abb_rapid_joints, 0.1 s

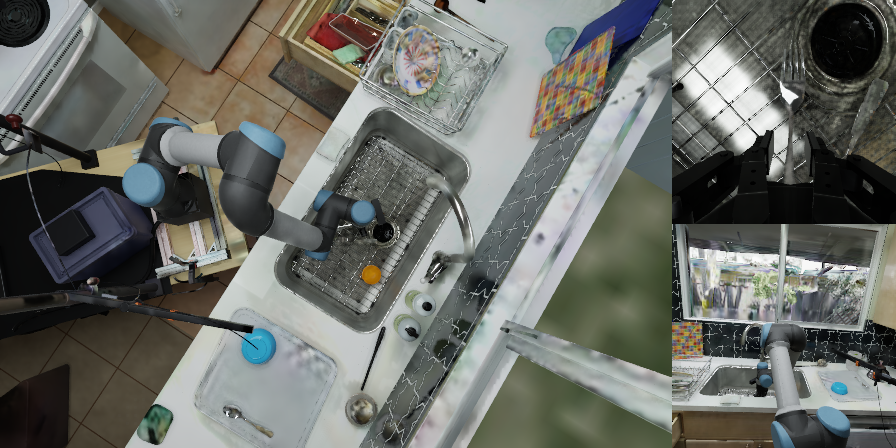R joints -213 -37 98 -151 -90 -35, 598 -234 85, 0 0 -100, 3 -100 0, 28. Camera 474 -352 1576, 3 9 -100, 96 -26 0
MoveAbsJ [-213.5,-36.7,98.2,-151.3,-89.9,-35.5], vmax, fine, tool0;
g_MoveTo 27.6;

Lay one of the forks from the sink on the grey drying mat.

MoveAbsJ [-213.5,-34.1,97.3,-152.9,-89.9,-34.8], vmax, fine, tool0;
